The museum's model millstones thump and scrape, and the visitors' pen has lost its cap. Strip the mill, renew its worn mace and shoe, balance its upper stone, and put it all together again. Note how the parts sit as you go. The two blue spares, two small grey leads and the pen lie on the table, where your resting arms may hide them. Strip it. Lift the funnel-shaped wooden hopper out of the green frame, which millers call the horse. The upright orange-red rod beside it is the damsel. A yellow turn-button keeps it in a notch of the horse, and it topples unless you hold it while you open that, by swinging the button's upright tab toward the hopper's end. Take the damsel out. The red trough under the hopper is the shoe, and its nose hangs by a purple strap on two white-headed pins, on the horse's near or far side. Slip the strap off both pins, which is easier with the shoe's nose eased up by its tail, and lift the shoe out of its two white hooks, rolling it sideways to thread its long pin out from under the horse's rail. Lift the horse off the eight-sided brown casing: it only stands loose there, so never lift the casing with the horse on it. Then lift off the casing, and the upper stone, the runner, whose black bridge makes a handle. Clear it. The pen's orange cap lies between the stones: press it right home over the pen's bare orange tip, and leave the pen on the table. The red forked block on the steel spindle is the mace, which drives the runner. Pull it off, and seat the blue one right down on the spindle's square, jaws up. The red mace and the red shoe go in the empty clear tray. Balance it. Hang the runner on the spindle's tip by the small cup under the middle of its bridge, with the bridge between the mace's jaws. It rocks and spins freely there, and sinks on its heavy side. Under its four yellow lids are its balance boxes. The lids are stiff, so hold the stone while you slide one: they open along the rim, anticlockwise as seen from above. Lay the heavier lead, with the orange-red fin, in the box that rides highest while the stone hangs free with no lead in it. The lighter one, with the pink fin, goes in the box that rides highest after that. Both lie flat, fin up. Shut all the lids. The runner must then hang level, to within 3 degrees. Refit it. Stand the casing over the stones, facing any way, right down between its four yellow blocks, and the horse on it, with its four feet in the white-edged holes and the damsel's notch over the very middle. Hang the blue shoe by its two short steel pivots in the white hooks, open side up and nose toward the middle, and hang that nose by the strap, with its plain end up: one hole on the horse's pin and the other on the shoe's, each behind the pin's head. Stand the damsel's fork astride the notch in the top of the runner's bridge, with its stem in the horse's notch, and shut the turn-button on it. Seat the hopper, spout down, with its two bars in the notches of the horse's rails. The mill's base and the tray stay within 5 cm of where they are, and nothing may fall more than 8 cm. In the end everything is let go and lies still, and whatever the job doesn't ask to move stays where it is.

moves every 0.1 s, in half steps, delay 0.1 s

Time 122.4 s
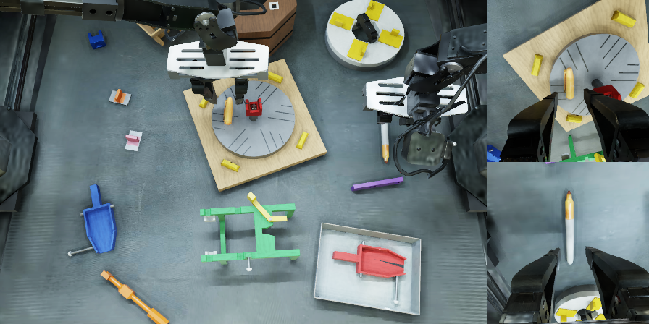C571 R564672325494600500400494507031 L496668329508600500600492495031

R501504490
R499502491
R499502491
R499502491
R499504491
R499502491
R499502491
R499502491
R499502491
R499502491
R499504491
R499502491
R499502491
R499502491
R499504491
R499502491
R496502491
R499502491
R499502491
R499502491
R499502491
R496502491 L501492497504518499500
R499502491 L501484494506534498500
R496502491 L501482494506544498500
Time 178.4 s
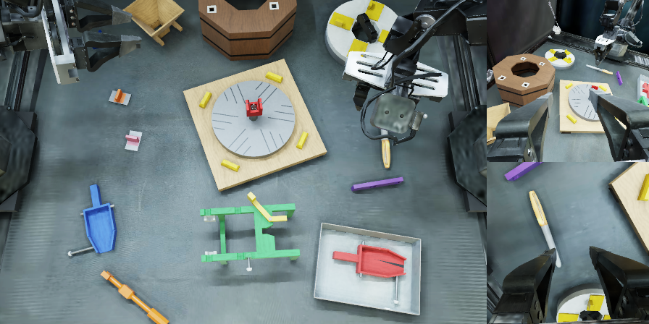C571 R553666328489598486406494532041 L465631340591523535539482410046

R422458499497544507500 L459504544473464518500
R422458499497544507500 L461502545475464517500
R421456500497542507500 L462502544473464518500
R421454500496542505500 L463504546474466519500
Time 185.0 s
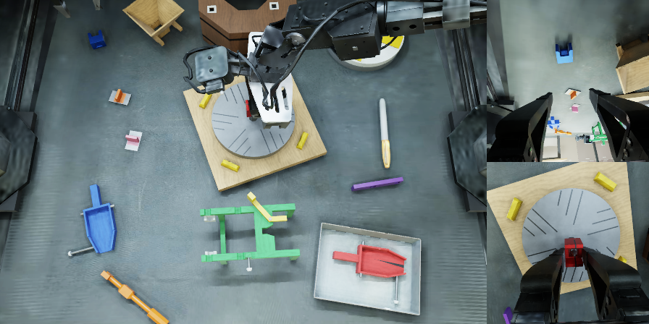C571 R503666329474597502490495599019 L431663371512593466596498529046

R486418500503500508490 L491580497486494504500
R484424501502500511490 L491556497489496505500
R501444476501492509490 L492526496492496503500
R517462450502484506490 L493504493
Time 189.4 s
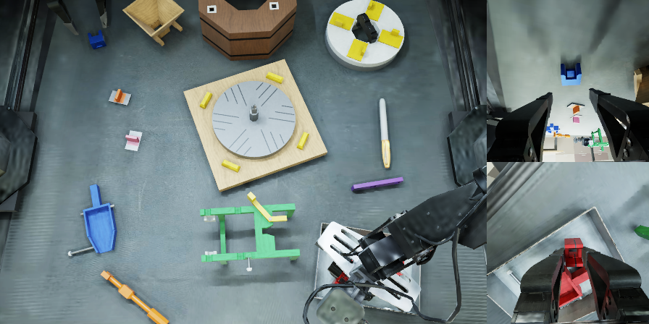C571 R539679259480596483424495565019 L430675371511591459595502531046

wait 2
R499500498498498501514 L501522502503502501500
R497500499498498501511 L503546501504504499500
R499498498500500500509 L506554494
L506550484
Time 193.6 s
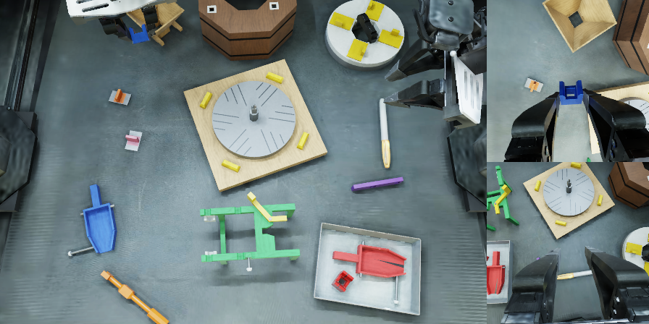C571 R549632321436575515519496598029 L461655354498598519596496526026

R492494506 L558500478526508507490
R492492506 L562500471529510507490
R492494506 L567500475534508508490
R492492506 L555500475528508506490
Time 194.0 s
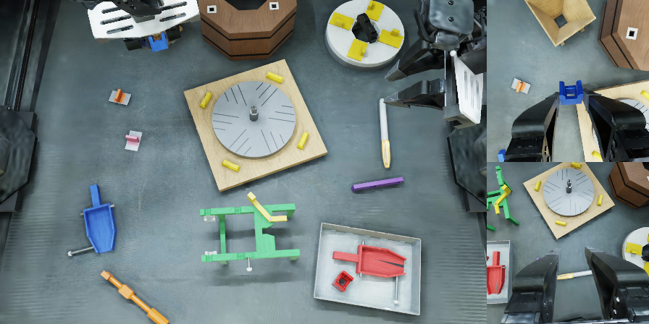C571 R549632321436575515519496598029 L470655351495593536597496525026

R492494506 L561500469529510507490
R492492506 L566498473534506508490
R492492506 L554498476526508507490
R493494504 L562498466529510507490
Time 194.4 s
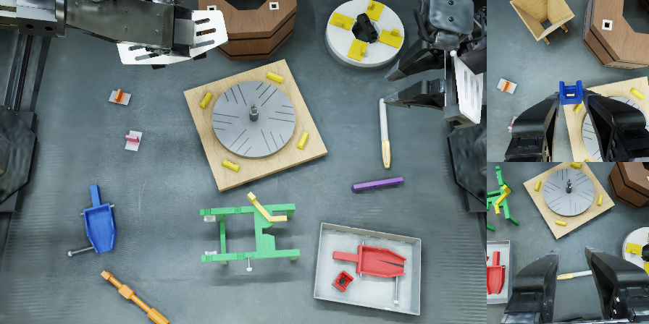C571 R549632321436575515519496598029 L478655346492586551598496522026

R492492506 L568498469536508507490
R492494506 L553498475529506507490
R492492506 L559496466531508506490
R492494506 L567494467536506507490
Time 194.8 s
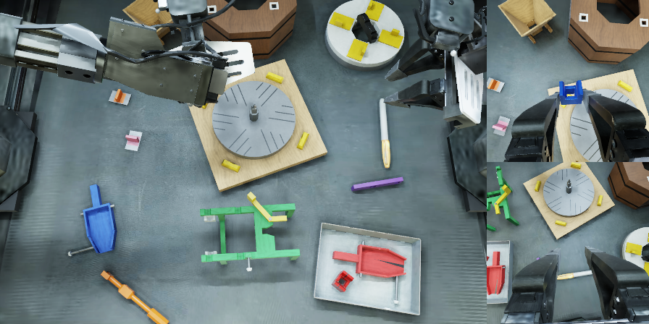C571 R549632321436575515519496598029 L487656342490576564598497519026

R492492506 L553496475528506506490
R492492506 L559496463529508507490
R492492506 L568492465535506506490
R492492506 L552492473529506504490
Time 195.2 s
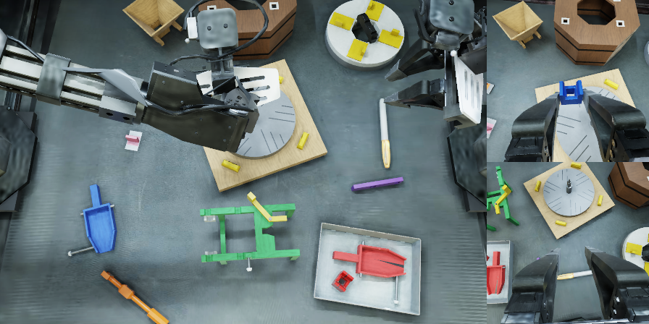C571 R549632321436575515519496598029 L495655339488563577599498517026

R492494506 L550492467527508504490
R492492506 L552492470527506504490
R492492506 L553492472528506506490
R492494506 L538492475519506504490
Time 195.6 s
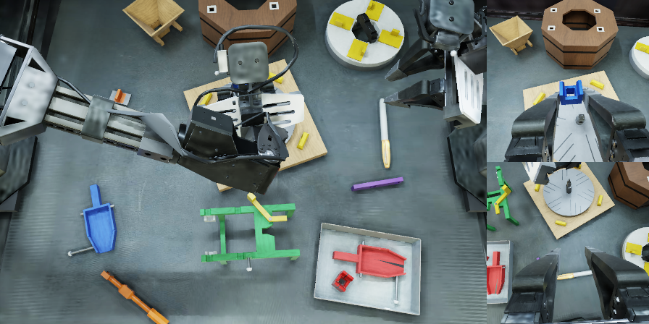C571 R549632321436575515519496598029 L503655335487550586599499515026

R492494506 L525502483513504501490
R492494506 L517512489507504500490
R492492506 L513516491506504501490
R492494506 L512514492
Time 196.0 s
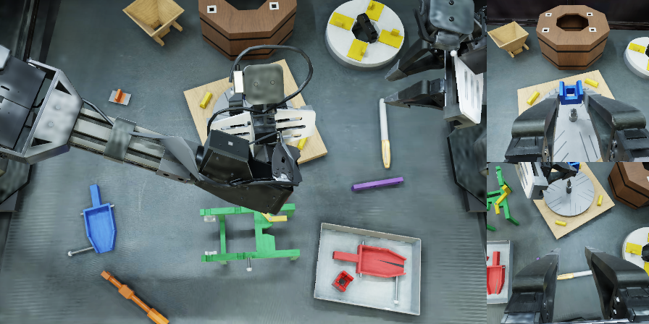C571 R549632321436575515519496598029 L506657333487544589599500514026

R492492506 L512510489505504497490
R492494506 L512510489
R492494506 L512510489
R492492506 L512512489504504499490
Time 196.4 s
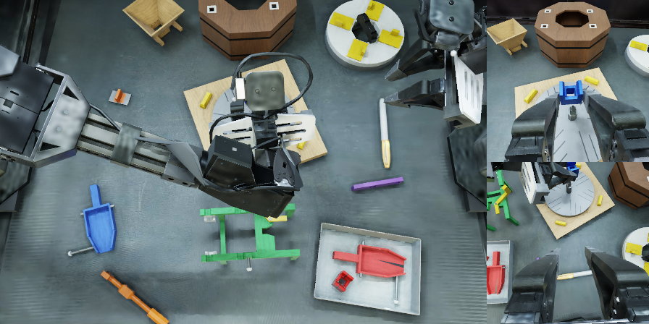C571 R549632321436575515519496598029 L506660333487543589599500515026

R492492506 L512504489
R492494506 L511498491
R492492506 L511496491
R492494506 L511492491
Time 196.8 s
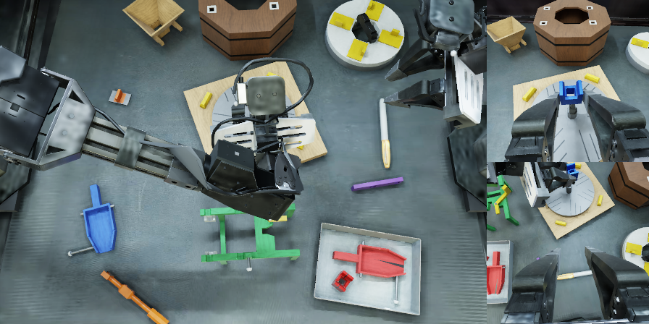C571 R549632321436575515519496598029 L507662333487543589599500515026

R492494506 L509494492
R492492506 L509494492
R492492506 L509494492
R492494506 L509494492
R492492506 L509492492
R492492506 L509494492
R492494506 L509494492
R492494506 L509494492
R492494506 L509494492
R492494506 L509494492
R492494506 L509494492
R492492506 L509492492
R492494506 L511492491
R492492506 L507494493
R492494506 L506496494
R492492506 L506496494
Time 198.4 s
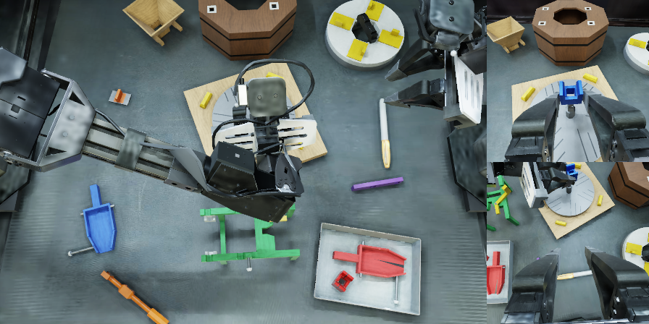C571 R549632321436575515519496598029 L507661333487542590599500514026

R492492506 L506498494
R492492506 L506496494
R493496504 L506496494
R493498504 L506496494
R493498504 L506496494
R493500504 L506496494
R493498504 L506494491500502500490
R495498503 L505494489496502501490
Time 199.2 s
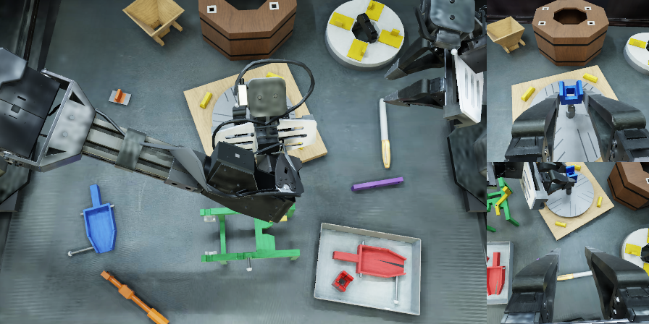C571 R548631321436575515519496598029 L507661333487542590599500514026

R493498504 L506496487494504502490
R495498503 L504496485494504502490
R495498503 L503502491
R495498503 L502508492498502501490
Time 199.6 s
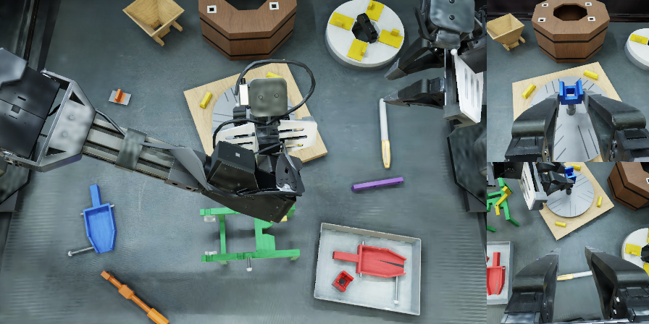C571 R548631321436575515519496598029 L507662332487545589599501514026

R493498504 L503512493
R493498504 L501518494
R495498503 L501520494
R495498503 L500518493
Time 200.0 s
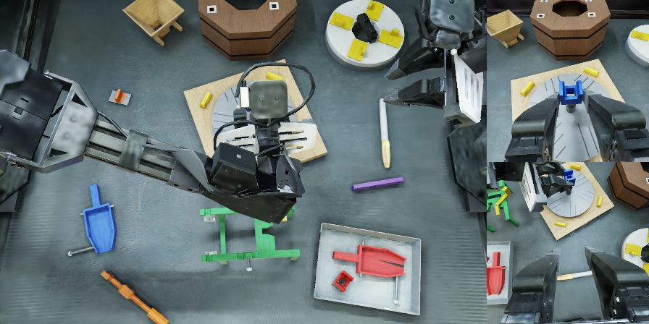C571 R548631321436575515519496598029 L507664332487545588599501514026

R493498504 L498518494
R493496504 L498520494
R495498503 L499518496
R493498504 L499518496
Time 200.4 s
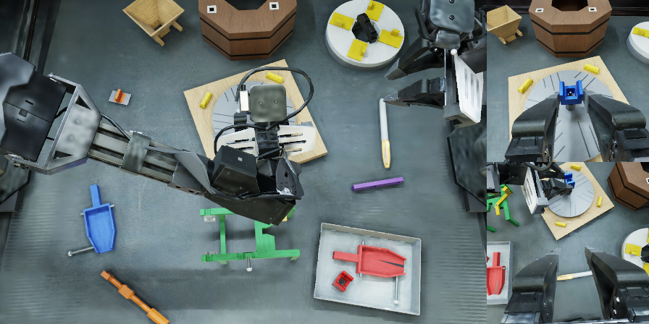C571 R548631321436575515519496598029 L507667332487545588599501514026

R493496504 L498520494
R493496504 L497520495
R495498503 L498518494
R496498505 L498512494
